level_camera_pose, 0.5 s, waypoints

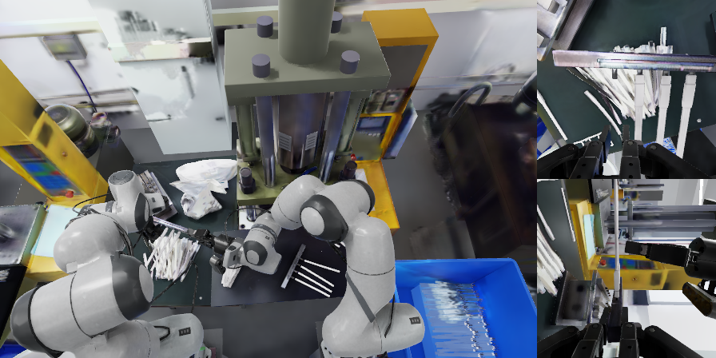R -318 1136 480, -93 2 36, -2 -100 1, 16. L -461 1118 452, -6 99 -14, 94 1 -33, 17. Camera 1327, -2 85 53, 100 2 0
R421784370407502536498400501016 L385779363494599486594501467017

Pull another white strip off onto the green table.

R421784370407502537498400501000 L390778360495599487594500466018
